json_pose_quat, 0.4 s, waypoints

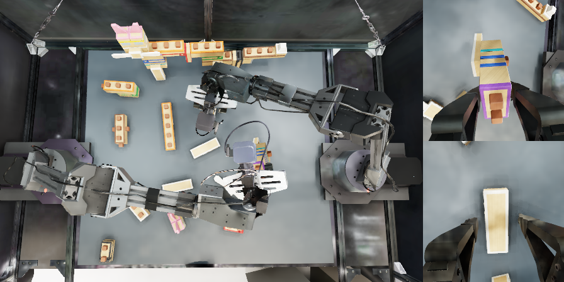R 201 -13 31, -17 4 -98, 19 98 1, 49. L 8 -146 150, 47 -31 -83, 12 -91 41, 31. Camera 0 0 850, 11 -2 -99, 0 -100 2
{"right": {"position": [0.201, -0.013, 0.031], "rotation": [0.086, -0.094, -0.992, -0.012], "gripper": 0.049}, "left": {"position": [0.008, -0.146, 0.150], "rotation": [0.187, 0.950, 0.110, 0.226], "gripper": 0.031}}

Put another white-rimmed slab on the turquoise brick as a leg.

{"right": {"position": [0.197, -0.012, 0.017], "rotation": [0.089, -0.091, -0.992, -0.008]}, "left": {"position": [0.008, -0.147, 0.150], "gripper": 0.000}}
